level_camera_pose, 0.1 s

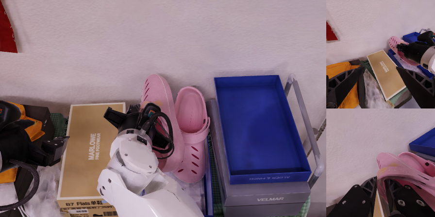R -54 679 534, 5 42 91, 86 44 -25, 15. L -224 591 408, 34 62 71, 90 -1 -43, 88. Camera 861, 0 78 62, 100 0 0
R486670383505542591586544475015 L444648352534562571590499457088

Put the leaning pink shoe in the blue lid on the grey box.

R490659383503544590583549473000 L444648352534562571590500457088
